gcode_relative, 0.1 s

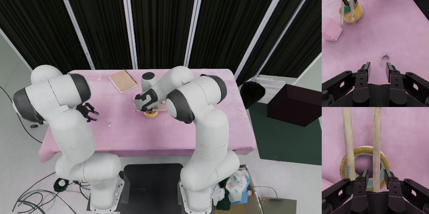R 468 30 74, 0 0 -100, -100 -5 0, 31. L 381 381 106, 11 -67 -74, -95 16 -28, 30. Camera -199 -41 1104, 55 0 -83, 2 -100 1

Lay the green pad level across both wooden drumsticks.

T1 G91 G1 X1.8 Y-4.2 Z12.2 A0.0 B0.0 C0.7 S30.5
T2 G91 G1 X0.0 Y0.0 Z0.0 A0.0 B0.0 C0.0 S30.5
